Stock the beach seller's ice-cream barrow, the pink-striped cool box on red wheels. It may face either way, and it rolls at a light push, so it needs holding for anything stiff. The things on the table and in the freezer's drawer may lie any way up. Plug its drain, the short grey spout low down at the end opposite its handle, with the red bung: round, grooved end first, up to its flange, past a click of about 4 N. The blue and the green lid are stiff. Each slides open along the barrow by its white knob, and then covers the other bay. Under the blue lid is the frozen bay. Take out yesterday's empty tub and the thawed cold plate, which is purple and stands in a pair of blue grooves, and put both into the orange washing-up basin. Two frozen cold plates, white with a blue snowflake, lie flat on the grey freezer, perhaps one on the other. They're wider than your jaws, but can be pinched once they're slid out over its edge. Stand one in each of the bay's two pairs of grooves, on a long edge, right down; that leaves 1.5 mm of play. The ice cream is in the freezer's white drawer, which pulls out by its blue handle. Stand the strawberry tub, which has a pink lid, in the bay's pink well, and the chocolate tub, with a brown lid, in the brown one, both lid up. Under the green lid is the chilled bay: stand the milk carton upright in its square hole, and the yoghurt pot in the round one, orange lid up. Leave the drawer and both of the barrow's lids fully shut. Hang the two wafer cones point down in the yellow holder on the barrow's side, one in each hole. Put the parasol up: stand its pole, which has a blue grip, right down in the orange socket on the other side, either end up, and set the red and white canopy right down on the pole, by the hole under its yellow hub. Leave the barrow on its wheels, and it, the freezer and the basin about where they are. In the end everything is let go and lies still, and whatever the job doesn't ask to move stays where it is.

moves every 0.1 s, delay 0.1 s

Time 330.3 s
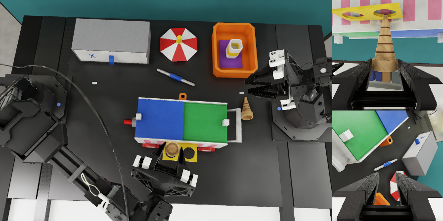C575 R552639303419558502451430551028 L505650266527550582405499531038

L500497500
hold
hold
hold
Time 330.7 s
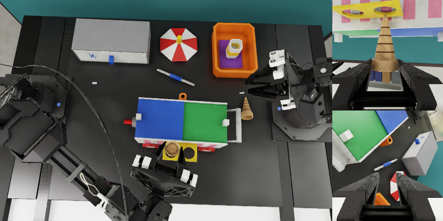C575 R552639303419558502451430551028 L505649266527550582405500531038

hold
L500513499
L499524500501501501490
L498525500
L498527501502500503490
L498528500502500503490
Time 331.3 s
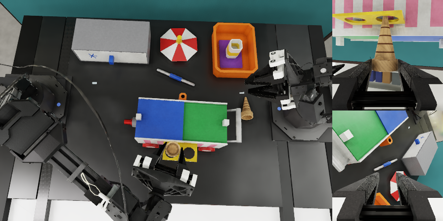C575 R552639303419558502451430551028 L505653266528551581405502532038

L498530500502500503490
L498531500502500503490
L497529501503500504490
L497524501503500504490
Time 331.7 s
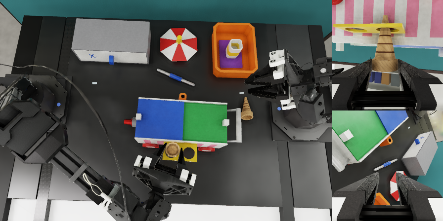C575 R552639303419558502451430551028 L505657266529551581405504532038

L498523500502500504490
L498524500502500504490
L498525500502500503490
L497525501503500503490
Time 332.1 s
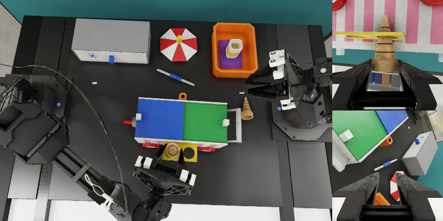C575 R552639303419558502451430551028 L506660266529551581405504532038

L497522501503500504490
L497520501503500504490
L497517501502500504490
L497516501502500504490
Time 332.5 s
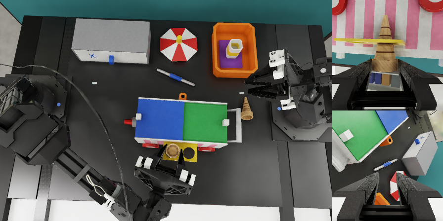C575 R552639303419558502451430551028 L506661266529551581405504532038

L497517501503500504490
L497515501503500503490
L498512501502500503490
L498507500
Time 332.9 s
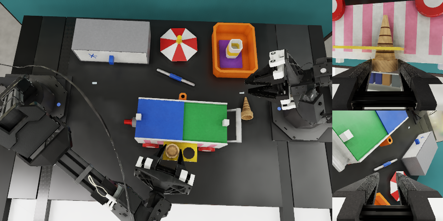C575 R552639303419558502451430551028 L505664266528550582405501532038

L499504500
hold
hold
hold
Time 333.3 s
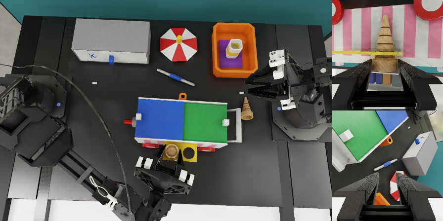C575 R552639303419558502451430551028 L505665266528550582405500532038

hold
L500500500500500500516
L500500500500500500516
L500500500500500500514
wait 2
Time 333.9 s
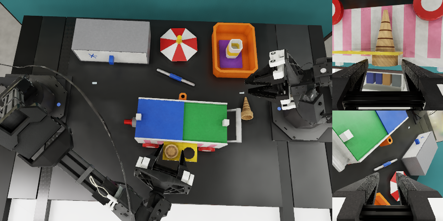C575 R552639303419558502451430551028 L505665266527550582405500532052

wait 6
R494497508503500497500 L496493489
R488494517506499494500 L492486477
R488490521509500490500 L490483473495498498500
R492487518510501487500 L490484476491496497500
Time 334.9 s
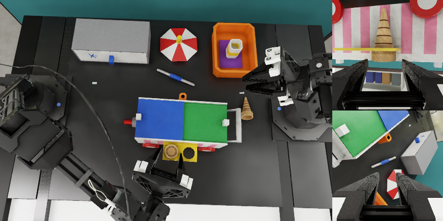C575 R549638308423563505446430546028 L502663261527551582405500531052

R501487506511499485500 L483484490485492496500
R509490498512499484500 L477484501481490495500
R516497490512498486529 L470478511480489494500
R519501487511498488529 L467476518481490495500
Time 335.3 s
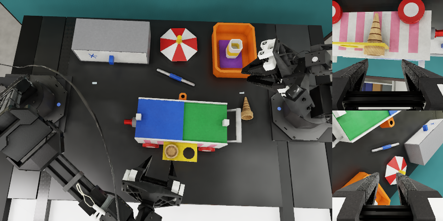C575 R552636309436576514433436537039 L494660258521563574403507521052

R518504487509498490517 L469480520484491496500
R518509488508499491500 L470482523486492496500
R518512488508499492500 L469484524486492496500
R520517486508499491500 L468484525486492496500
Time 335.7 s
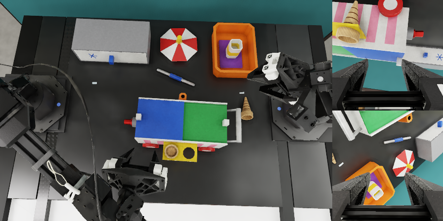C575 R559639303446581522425442531056 L481654266517575564401514509052

R515515490506499493500 L477488520489494497500
R514518492506499493500 L477490521490494497500
R515521493506500494500 L473490523490494497500
R517524490507499493500 L469489525489493497500
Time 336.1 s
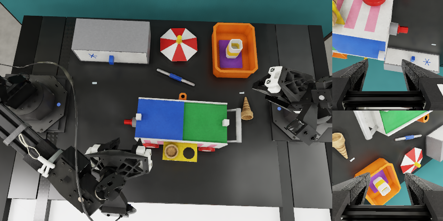C575 R563644300452584526421446528056 L473651272515581557401516503052

R513519493506498495500 L477491520491494497500
R512519495505499496500 L477493520491494497500
R512522495505500496500 L473493522490493498500
R513525493505499496500 L469492526489493498500
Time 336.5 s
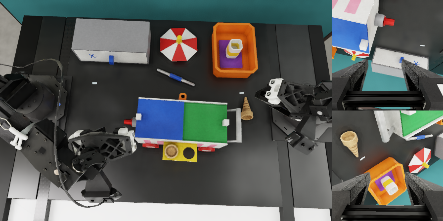C575 R568652297456585530418449525056 L462648280514587547402519494052

R510519495504499497500 L478494520492494498500
R510520496503499498500 L478495520491494498500
R510523497503500498500 L474496522490493498500
R511527495503499498500 L470494526489492498500
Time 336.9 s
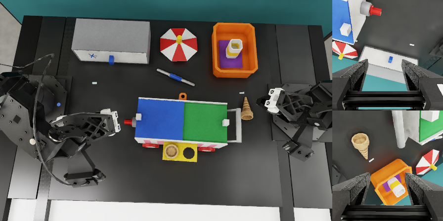C575 R571660295459585532416451524056 L453645287514591539403520486052

R508520497503499499500 L478497519492494498500
R506519497 L478497519491494498500
R506521497 L475497521489494499500
R507524496 L471495525488492499500
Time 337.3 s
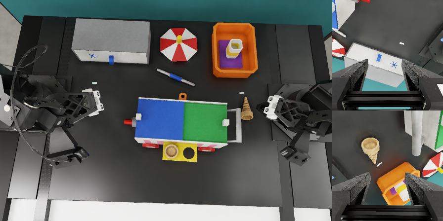C575 R573667293459585533416451524056 L444642295514595529405521477052

R505518498 L479498518491494499500
R505516499502498499500 L481499515491494499500
R504515500 L483500513490494500500
R504514500 L484499514490494500500
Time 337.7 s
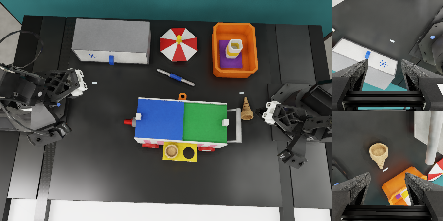C575 R574672292460585533416451523056 L437641300515597520407521469052

R503512501 L487500512491494500500
R503509502 L491502508494496501500
R502508502 L494502506494496500500
R501508502 L495502504493496500500
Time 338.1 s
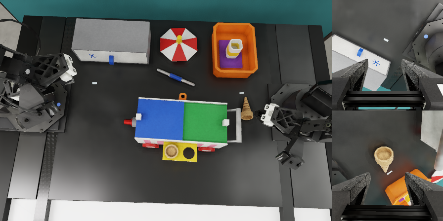C575 R575675292460585533416451523056 L432639305517598511409520462052

R500508503 L496502504492495500500
R500508503 L496502504492495501500
R500505504 L499503502494496501500
R500506504 L500503501494496501500
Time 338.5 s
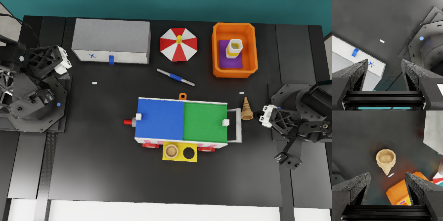C575 R575677291459585533415451522056 L430639306518598505412518457052

R500507505 L501503499494497501500
R500507505 L502504500494497501500
R501504505 L503504499496498501500
R501502505 L504504499
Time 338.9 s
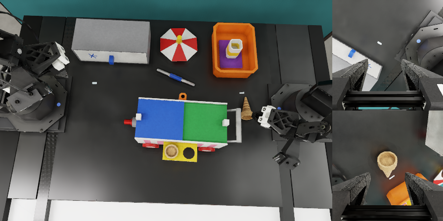C575 R575679291459585532415451522056 L429639307518598501413517454052

R501501505 L504504498
R501501504 L504504499
R501501504 L504504499
R500500504 L503503499
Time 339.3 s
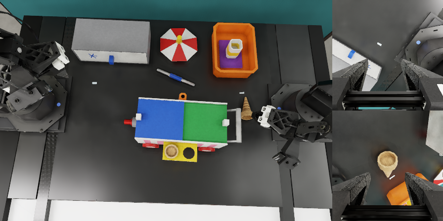C575 R575679292459585533415451521056 L430639306518598500413516453052

R501500502 L502502499
R500500501
hold
hold
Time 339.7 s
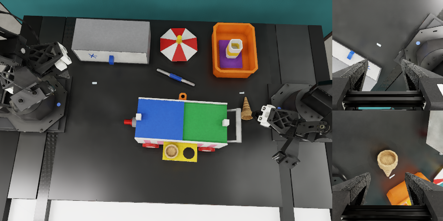C575 R575679292459585534415451521056 L430640306517598499413515453052

hold
R497510504501500499500
R494518508
R494517508
R494515507
R494514505
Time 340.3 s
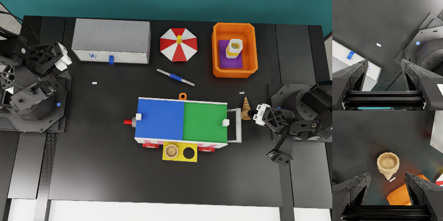C575 R573684295460585534415451521056 L430640306517598499413515453052

R494514505
R495512504
R496510504
R498507503
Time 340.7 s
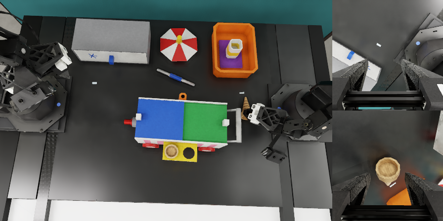C575 R571688297460585534415451521056 L430640306517598499413515453052

R498507502
R497507502
R496508503
R497506502
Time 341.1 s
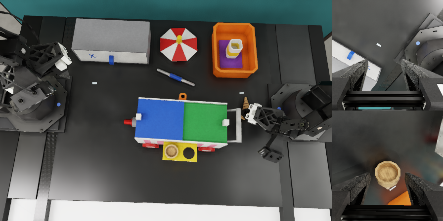C575 R569690297460585534415451521056 L430640306517598499413515453052

R499504502
R500502501
hold
hold
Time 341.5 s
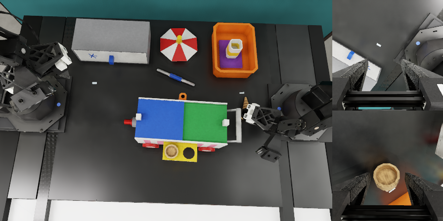C575 R569691297460585534415451521056 L430640306517598499413515453052

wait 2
R501501500499500500460
R501500500499500500460
R501500500500500500460
R500500500500500500463
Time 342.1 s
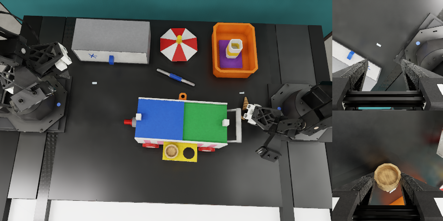C575 R569691297460585534415452521038 L430640306517598499413515453052

R500499500500500500463
R500500500500500500463
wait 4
R500486500499501501490
R500473500499502502490
R497453498495508507490
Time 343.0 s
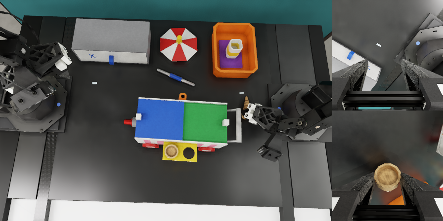C575 R570686298460585534416451523038 L430640306517598499413515453052

R494442496492512511490
R491436492491515513490
R488436490491515514490
R484439487490516514490
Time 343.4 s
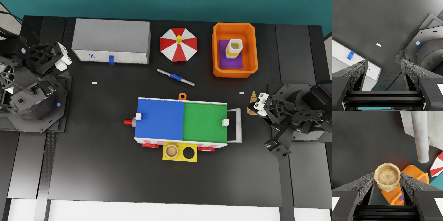C575 R568668297455582535428443540038 L430640306517598499413515453052

R481442486490516515490
R478447484490516515490
R476450482490515515490
R473454480491515515490
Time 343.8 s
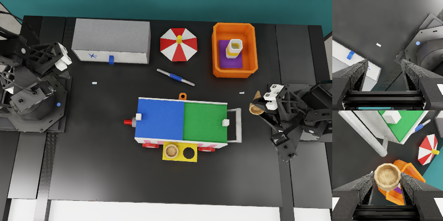C575 R560649292448577536452438562038 L430640306517598499413515453052

R471458480491515515490
R469463479491515515490
R468466478491515515490
R467471477491515515490
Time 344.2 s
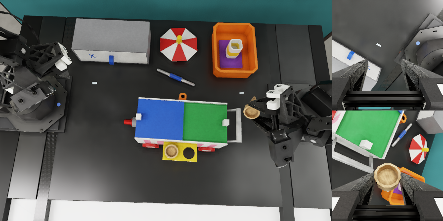C575 R550639286443572540477439576038 L430640306517598499413515453052

R466473477491515516490
R466478477491515516490
R467480476491515515490
R467484477490515515490
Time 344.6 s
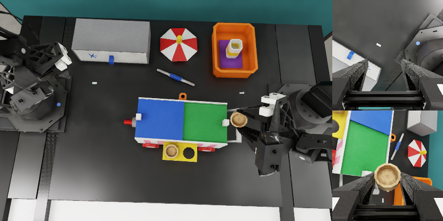C575 R539634279440566545503446584038 L430640306517598499413515453052

R468486477491515516490
R469490478491515516490
R469492479491515516490
R471495480491515516490
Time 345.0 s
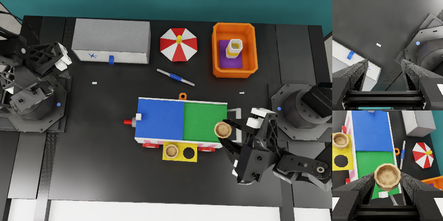C575 R528634272439560551529458586038 L430640306517598499413515453052

R473497481491515516490
R475500483491516516490
R477503484491516516490
R481505486491515516490
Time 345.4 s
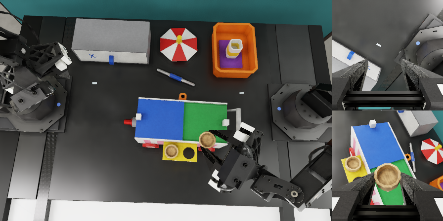C575 R520638267440555558553474581038 L430640306517598499413515453052

R483506488491515516490
R487507490491514515490
R490507491492513514490
R494501494495508510490
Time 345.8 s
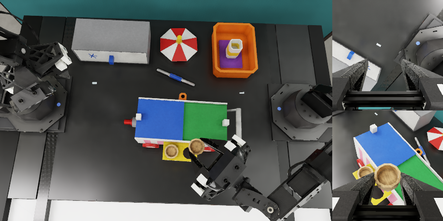C575 R516643265443552563569489572038 L430640306517598499413515453052

R496498495496505508490
R498498496496505508490
R498499496497504507490
R499499496499502505490
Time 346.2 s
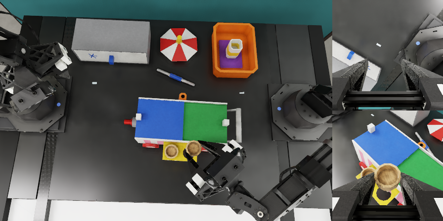C575 R515647265444551566575496566038 L430640306517598499413515453052

R499499497499500503490
R499499497499499503490
R499500498
R499501498
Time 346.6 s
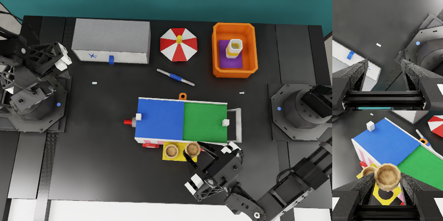C575 R515649264444551565575498566038 L430640306517598499413515453052

R499499498
R500496498
R500493499
R500492498
